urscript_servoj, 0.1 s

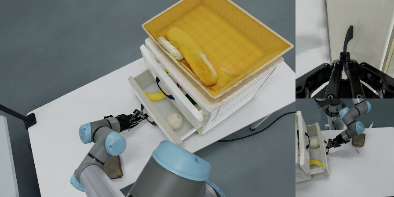R joints 150 -104 -122 -70 46 -326, 465 179 98, 45 -62 -64, 39 -52 76, 8. Camera 149 0 1053, 39 16 -91, 6 -99 -15
servoj([2.6218, -1.8145, -2.1230, -1.2227, 0.7963, -5.6869])
rq_move(230)

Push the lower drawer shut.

servoj([2.5898, -1.8105, -2.1339, -1.1851, 0.7789, -5.7274])
rq_move(255)
